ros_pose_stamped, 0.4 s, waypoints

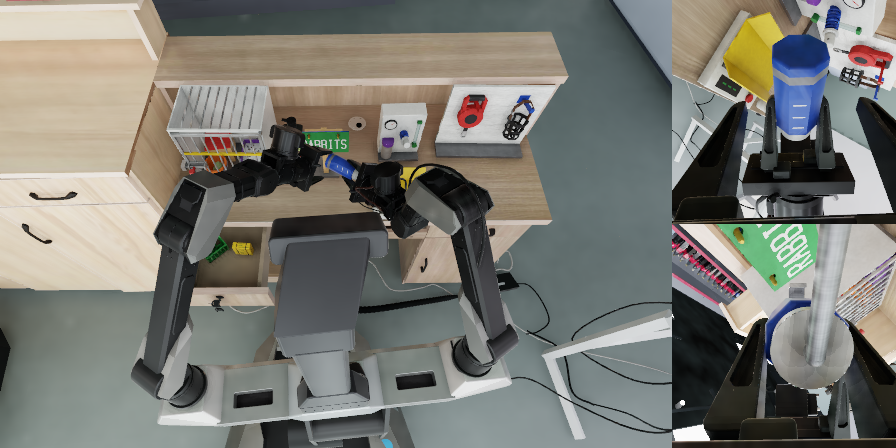R 453 -90 207, 83 46 -31, -49 36 -79, 38. L 452 -28 237, 50 -60 -63, 49 -39 77, 66. Camera -109 -16 997, 46 -3 -89, -10 -100 -2
right_pose: {position: {x: 0.4531, y: -0.0904, z: 0.2071}, orientation: {x: -0.548, y: 0.594, z: -0.138, w: 0.573}}
right_gripper: {position: 0.0383}
left_pose: {position: {x: 0.4524, y: -0.0283, z: 0.2372}, orientation: {x: 0.826, y: 0.362, z: 0.124, w: 0.415}}
left_gripper: {position: 0.0663}

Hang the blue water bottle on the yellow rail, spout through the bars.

right_pose: {position: {x: 0.4531, y: -0.0904, z: 0.2070}, orientation: {x: -0.549, y: 0.594, z: -0.138, w: 0.572}}
right_gripper: {position: 0.0000}
left_pose: {position: {x: 0.4772, y: -0.0564, z: 0.2126}, orientation: {x: 0.825, y: 0.358, z: 0.130, w: 0.418}}
left_gripper: {position: 0.0658}
